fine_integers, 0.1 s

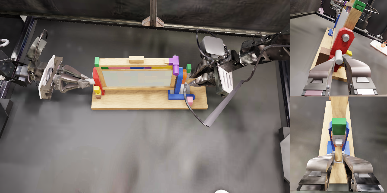R 188 -130 71, -7 71 -70, 99 11 2, 13. L 155 165 71, 3 -99 -16, -92 -9 38, 13. Camera -168 -42 699, 42 5 -90, 11 -99 -1
18815,-12993,7128,-16388,-18486,-7031,1274,15502,16484,7113,15305,-9846,8769,1267

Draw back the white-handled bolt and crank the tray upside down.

18829,-12997,7123,-16394,-18488,-7035,0,15395,17235,7150,15320,-9823,8808,0
